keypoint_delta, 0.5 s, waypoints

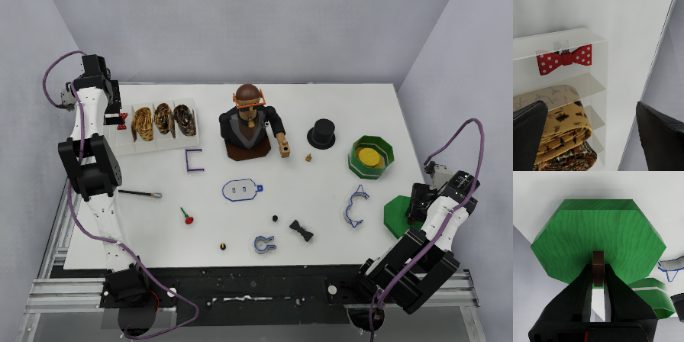R 474 884 375, 10 87 49, -98 0 21, 12. L -439 852 728, -35 83 43, -15 -51 85, 85. Camera 962, 2 87 50, 100 -3 0

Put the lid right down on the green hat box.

R457440673475512485498512477 L500500500500498504501503496
